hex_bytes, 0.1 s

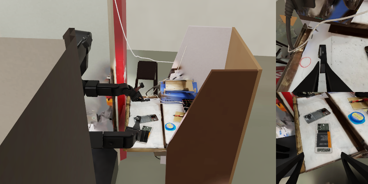R 6 1196 1307, 23 64 73, 95 1 -31, 90. L 32 1246 1724, 72 67 16, 21 1 -98, 13. Camera 1285, 0 56 83, 100 0 0

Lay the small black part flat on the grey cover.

80080080080080080018C7FE8B37DC7E480481CF06
